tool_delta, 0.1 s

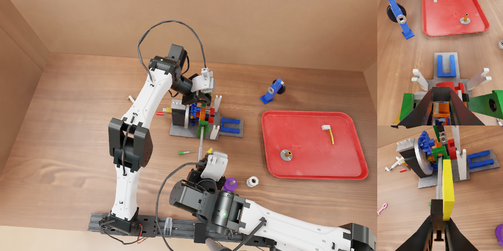R 54 669 157, -4 62 78, 95 27 -17, 14. L 80 680 401, 78 62 -9, -12 0 -99, 18. Camera 868, 1 92 40, 100 -2 0

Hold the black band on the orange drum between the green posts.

R500500500500500500486 L493500494500499500485
